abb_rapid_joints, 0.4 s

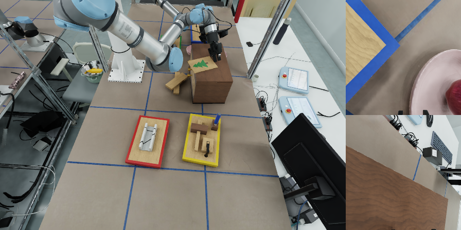R joints 40 -19 66 -125 77 33, 667 -138 252, 30 -66 -68, 27 -63 73, 50. L joints -51 -119 -69 -147 -117 -111, 657 312 62, 32 -32 -89, 64 -62 46, 30. Camera 415 -1131 1006, -2 57 -82, 100 5 1
T_ROB_R: MoveAbsJ [39.7,-19.4,65.8,-124.8,76.9,32.5], vmax, fine, tool0;
T_ROB_R: g_MoveTo 50.1;
T_ROB_L: MoveAbsJ [-51.2,-118.7,-69.1,-146.7,-117.4,-111.1], vmax, fine, tool0;
T_ROB_L: g_MoveTo 29.9;

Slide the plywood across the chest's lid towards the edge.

T_ROB_R: MoveAbsJ [39.2,-20.4,67.5,-125.8,76.8,32.9], vmax, fine, tool0;
T_ROB_R: g_MoveTo 49.9;
